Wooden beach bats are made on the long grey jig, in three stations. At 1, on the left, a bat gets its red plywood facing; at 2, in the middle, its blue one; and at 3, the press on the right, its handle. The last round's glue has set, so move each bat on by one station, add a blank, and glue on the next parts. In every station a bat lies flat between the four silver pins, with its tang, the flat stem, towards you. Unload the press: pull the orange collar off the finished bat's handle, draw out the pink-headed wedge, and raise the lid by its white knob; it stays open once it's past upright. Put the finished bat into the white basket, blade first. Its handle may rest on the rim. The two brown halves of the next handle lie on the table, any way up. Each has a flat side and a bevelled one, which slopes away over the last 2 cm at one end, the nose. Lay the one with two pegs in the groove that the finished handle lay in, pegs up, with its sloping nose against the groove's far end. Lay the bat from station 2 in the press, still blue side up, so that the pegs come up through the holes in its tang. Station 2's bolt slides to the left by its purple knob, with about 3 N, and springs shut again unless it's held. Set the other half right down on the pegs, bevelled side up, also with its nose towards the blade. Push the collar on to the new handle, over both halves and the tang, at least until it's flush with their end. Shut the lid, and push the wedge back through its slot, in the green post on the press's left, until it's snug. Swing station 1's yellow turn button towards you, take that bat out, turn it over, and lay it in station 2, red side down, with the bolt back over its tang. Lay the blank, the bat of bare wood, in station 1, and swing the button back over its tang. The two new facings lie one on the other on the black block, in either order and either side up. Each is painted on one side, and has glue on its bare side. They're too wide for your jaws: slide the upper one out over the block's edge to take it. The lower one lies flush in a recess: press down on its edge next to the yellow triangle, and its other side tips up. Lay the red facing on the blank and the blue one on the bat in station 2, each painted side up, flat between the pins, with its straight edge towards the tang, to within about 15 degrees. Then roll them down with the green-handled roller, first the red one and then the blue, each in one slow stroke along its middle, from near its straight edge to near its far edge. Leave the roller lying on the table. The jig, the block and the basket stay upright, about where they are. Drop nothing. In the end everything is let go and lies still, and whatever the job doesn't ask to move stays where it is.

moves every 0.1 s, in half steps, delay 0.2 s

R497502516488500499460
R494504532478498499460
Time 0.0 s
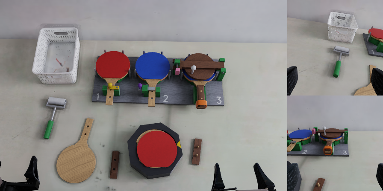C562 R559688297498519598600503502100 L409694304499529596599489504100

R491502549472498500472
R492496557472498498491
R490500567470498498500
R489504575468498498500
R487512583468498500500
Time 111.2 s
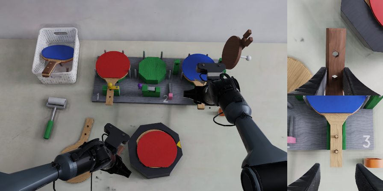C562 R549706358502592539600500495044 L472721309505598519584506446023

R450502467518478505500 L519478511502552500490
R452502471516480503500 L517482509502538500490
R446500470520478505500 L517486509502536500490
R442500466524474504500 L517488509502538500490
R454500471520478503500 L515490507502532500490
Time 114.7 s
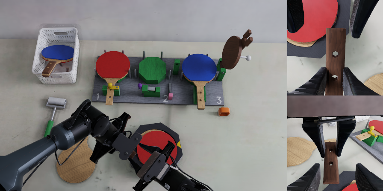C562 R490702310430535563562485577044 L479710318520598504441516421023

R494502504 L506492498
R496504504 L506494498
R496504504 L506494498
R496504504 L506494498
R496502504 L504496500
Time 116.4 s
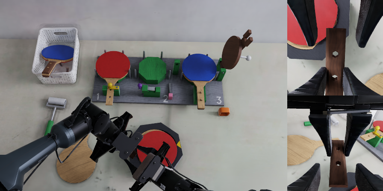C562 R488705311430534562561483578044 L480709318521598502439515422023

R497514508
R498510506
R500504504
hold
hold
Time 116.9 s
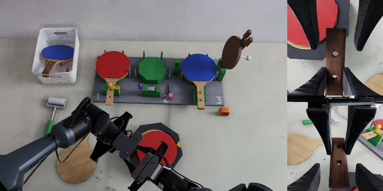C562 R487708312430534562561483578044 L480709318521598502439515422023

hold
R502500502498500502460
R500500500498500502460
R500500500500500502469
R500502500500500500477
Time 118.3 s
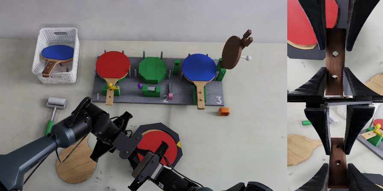C562 R487708313430534563561484577023 L480709318521598502439515422025

hold
hold
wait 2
L494478506500496498500
L489456511500490498500
L486456529500480496500
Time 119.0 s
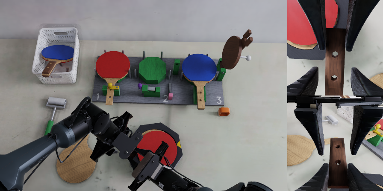C562 R487708313430534563561484577023 L480709318521598502439515422045

L489464545500468494500
R522502523498510502490 L490482555498462494500
R545504545496520502490 L492494557498462494500
R556506556494526502490 L493504553496466496500
R564508562494530502490 L495506550496466494500
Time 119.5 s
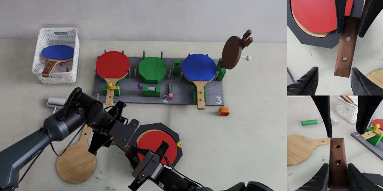C562 R488708314431534564563485576023 L478703324523597505451516414045

R568510562494532504490 L495506550496464494500
R566512560494532504490 L495504550496464494500
R568510560494532504490 L495506552498464494500
R570510561494532504490 L495506552497464492500
R568508562494532504490 L495504552497466492500
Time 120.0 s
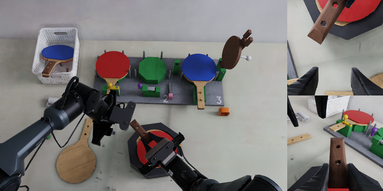C562 R499709324443534575576488564023 L476704332524597507470514406045

R568506564496532504490 L496504554499466492500
R568506564496532504490 L496504556499464492500
R568508562494532504490 L496504556499466492500
R570508559494532506490 L494504557499464492500
R574510559494532506490 L494504557499464492500
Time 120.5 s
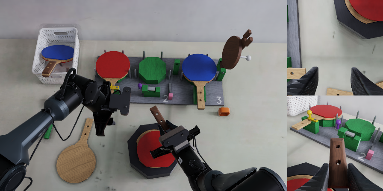C562 R515710337461535585589491544023 L474705341525596509493511401045

R574510559494532506490 L494504557499464492500
R576510559494530506490 L494504557499466492500
R576508557494530506490 L492504557499466492500
R576508555496530506490 L492504557499466492500
R576512555496532506490 L492504559499462490500
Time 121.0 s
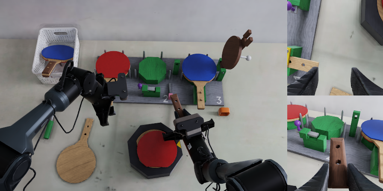C562 R528711347477536590596495527023 L473707349525596512513509401045

R578514555496532506490 L490504561501460490500
R569514546496528504490 L490504555501464492500
R559524538496522504490 L488504561501462492500
R548532531498520502490 L486506567501458490500
R532526522498514502490 L483510573499454490500
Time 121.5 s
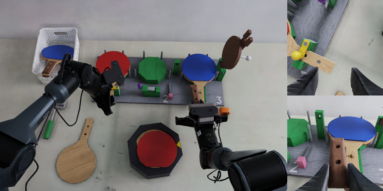C562 R543714358496537593600499505023 L471708359526595517538506408045

R517510515500508502490 L481512573499454490500
R509498511 L484506555502466494500
R507496510 L489512545504474496500
R505496508 L495516540504480496500
R505496508 L497518538504484496500
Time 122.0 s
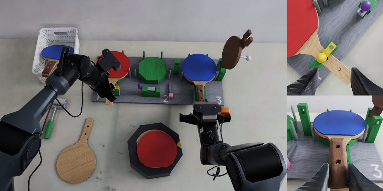C562 R548718360502539592600499498023 L468711370526594521561501420045

R502496506 L498518532504488498500
R502498504 L502516526506492500500
L504514524506494500500
L505512522506496500500
L505512520506498500500
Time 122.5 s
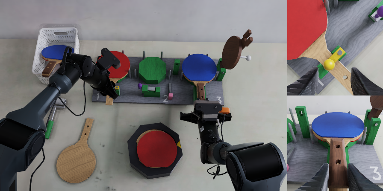C562 R548718361503538592600500497023 L468715373525594522566500425045

L505512520506498500500
L505508518506498500500
L503504516506498500500
L503500514
L503498514
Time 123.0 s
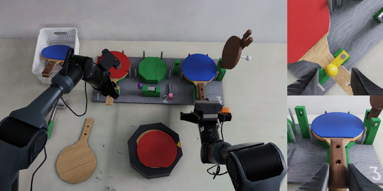C562 R549718361503538592600500497023 L468718374525594522567500426045

L503498512
L503498512
L503498510
L503498508
L502498504
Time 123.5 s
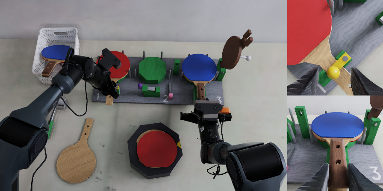C562 R549718361503538592600500497023 L468718376525594524568501426045

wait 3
R500506500
R500510500
R500512500
R500510502
R498508502
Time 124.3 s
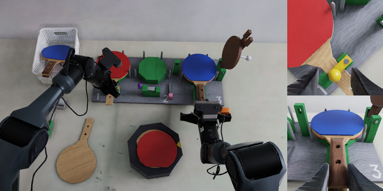C562 R549719361503539592600500497023 L469718376525594525568502426045

R498508502
hold
hold
hold
hold
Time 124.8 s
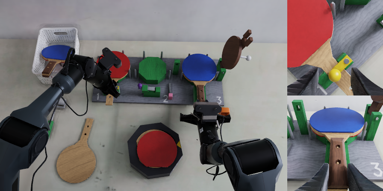C562 R549721361503539592600500497023 L469718376525594525568502426045

R498500500500500500533
R498500500500500500533
R498500498500500500527
R498498500500500500507
R498498500
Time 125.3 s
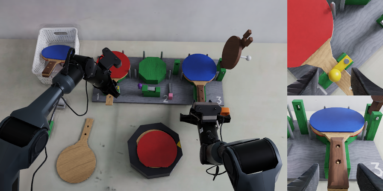C562 R549721361503539592600500497048 L469718376525594525568502426045

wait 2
R501484482
R502470464498498500500
R513468457490498501500
R523476458480500501500
R536492472470500500500
